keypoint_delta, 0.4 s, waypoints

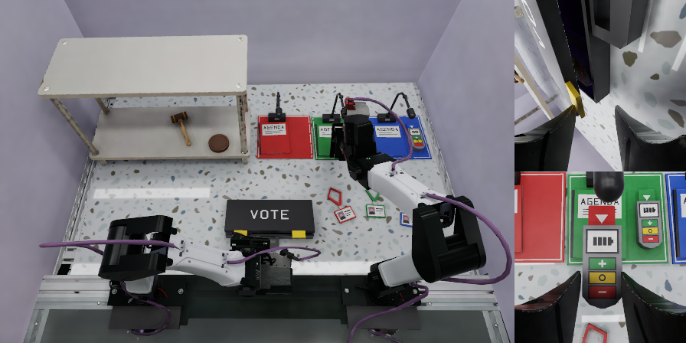R 230 841 568, 2 56 83, 100 0 -2, 40. L -75 914 298, -1 68 73, -4 73 -68, 43. Camera 964, -2 87 50, 100 2 0

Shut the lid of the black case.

R500500500540500499460500501 L500524491503481525500480510
